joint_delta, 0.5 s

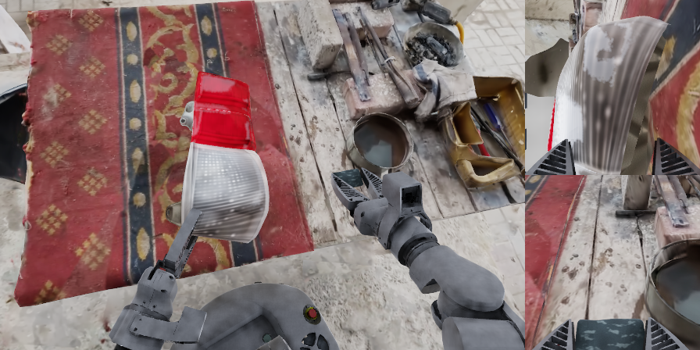R joints -66 12 16 -111 -36 -74 20, 415 -381 84, 73 -22 -65, -29 -96 1, 61. L joints 44 21 48 -46 58 -32 11, 481 -37 70, 65 -73 -22, -14 16 -98, 73. Base. Camera 323 -41 715, 27 -25 -93, -49 -87 9

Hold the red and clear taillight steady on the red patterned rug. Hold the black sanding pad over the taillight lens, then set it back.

R557477459531500451516494 L500500500500500500500494 B500500500
